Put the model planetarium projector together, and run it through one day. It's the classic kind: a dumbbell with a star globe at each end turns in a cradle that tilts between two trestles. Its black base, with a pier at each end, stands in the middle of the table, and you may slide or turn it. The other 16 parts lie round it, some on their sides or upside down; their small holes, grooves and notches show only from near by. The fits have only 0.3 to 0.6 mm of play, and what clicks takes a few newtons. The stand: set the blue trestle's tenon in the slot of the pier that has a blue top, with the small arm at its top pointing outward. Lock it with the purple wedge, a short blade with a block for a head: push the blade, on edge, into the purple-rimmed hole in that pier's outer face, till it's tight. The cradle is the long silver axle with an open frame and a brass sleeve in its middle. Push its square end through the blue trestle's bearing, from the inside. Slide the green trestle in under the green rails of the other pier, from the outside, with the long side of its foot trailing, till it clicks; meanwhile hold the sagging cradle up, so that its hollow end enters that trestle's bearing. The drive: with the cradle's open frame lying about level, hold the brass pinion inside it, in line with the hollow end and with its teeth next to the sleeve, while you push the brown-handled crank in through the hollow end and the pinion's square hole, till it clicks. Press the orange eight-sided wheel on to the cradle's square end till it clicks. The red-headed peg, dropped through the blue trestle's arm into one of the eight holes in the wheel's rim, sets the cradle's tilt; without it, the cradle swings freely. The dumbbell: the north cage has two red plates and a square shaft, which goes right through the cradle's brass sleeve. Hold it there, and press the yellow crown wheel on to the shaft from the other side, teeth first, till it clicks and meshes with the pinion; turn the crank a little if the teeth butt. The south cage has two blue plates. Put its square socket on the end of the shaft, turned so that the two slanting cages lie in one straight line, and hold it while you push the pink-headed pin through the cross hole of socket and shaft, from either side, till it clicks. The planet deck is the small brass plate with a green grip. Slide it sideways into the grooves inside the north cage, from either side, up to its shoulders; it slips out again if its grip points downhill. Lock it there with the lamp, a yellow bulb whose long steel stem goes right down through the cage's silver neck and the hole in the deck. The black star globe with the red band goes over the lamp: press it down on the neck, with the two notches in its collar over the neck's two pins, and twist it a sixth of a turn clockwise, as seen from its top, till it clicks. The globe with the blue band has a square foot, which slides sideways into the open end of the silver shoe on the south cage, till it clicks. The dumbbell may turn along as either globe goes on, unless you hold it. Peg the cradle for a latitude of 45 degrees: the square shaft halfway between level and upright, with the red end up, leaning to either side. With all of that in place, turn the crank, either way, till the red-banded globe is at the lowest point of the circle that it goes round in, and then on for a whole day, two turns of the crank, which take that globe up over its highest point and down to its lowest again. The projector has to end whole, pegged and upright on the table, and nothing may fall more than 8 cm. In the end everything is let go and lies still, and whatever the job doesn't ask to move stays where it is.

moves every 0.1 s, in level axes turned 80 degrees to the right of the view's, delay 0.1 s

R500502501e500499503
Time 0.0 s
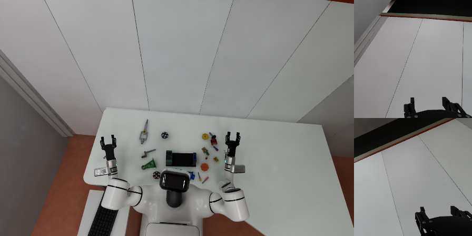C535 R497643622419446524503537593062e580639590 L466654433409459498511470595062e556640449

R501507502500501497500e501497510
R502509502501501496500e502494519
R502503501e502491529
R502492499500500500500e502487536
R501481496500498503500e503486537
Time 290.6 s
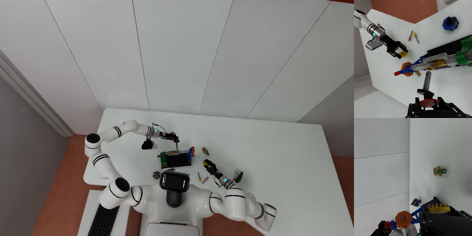C535 R520694578415527455530595501048e614623618 L484662535502568574467570437042e510584434

R500497477512493511490
R500498477512494511490
R500498476512494511490e495507494
R500498476512494510490e493506496
R497497477511495510490
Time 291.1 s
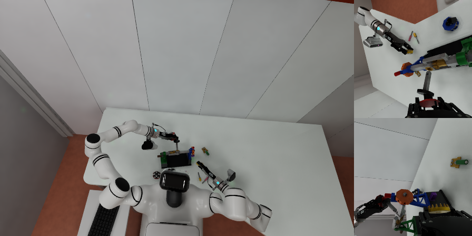C535 R520693566416522451509596528048e613628614 L484662535502568574467570437042e510585434

R498498476511495511490
R499500475512494511490
R499499475512494512490e491509492
R498499475511495512490e489509491
R496499475511496511490
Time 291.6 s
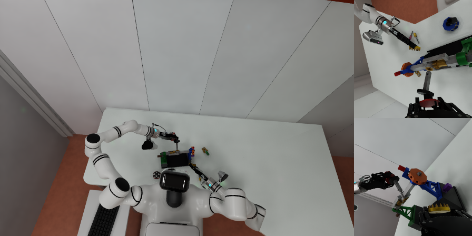C535 R520693554417517446485585550048e611632608 L484662535502568574468570437042e510585434

R497499474511495512490
R498500474511495512490
R496500475511496512490
R496499475510496512490e485508489
R497499484506498507490e486504496
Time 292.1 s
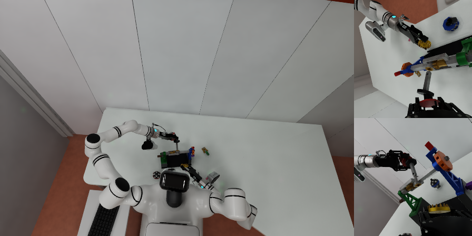C535 R519694541419511443463566565048e608637602 L484662535502568574468570437042e510585434

R495497489504499505490
R496499488505498506490
R497500486505498506490
R496499489504498505490
R498499493502499503490
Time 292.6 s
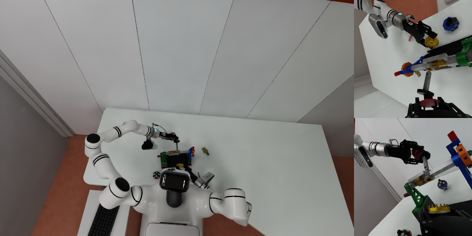C535 R517694535420509441455556570048e604639599 L484662535502568574468570437042e510585434

R497497497
R495495498e494499504
R495495500e493498506
R494496501501500501490
R495497500
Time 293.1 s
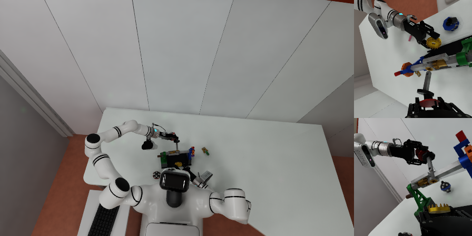C535 R515692534420508441454554570048e602639599 L484662535502568574468570437042e510585434

R497498500
hold
hold
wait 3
L502501500
L503502500501500500490
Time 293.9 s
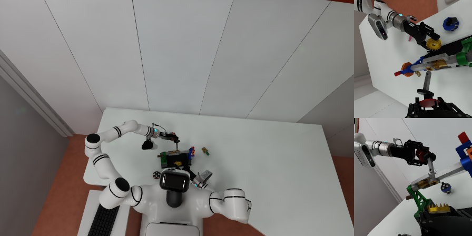C535 R514691534420508441454554570048e601639599 L484662535502567574468570437042e510585434

L504503500
L503502500
L503501501
L503501500
L503502500
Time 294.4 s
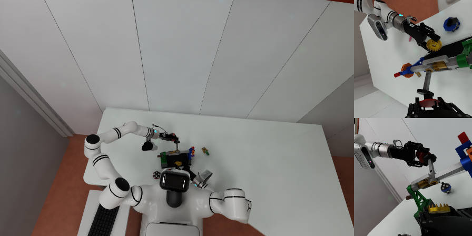C535 R514691534420508441454554570048e601639599 L485663535502567574468571437042e511586433

L503502499
L504504500
L506505500
L505504499
L500500500
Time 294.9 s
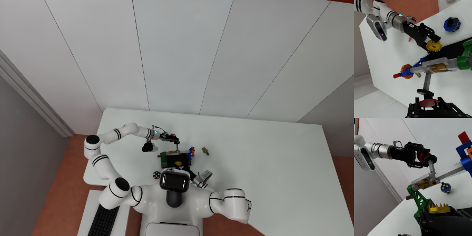C535 R514691534420508441454554570048e601639599 L486664535501567575468571437042e511586433

L500500500500500500490
hold
hold
hold
hold
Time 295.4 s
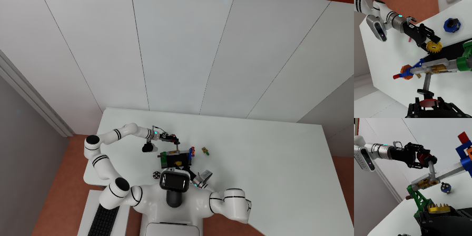C535 R514691534420508441454554570048e601639599 L486665535502567575468571437042e511587433

L501502500500500498490
L503505500499499497490
L505506500
L505505500
L505505500
L505505499
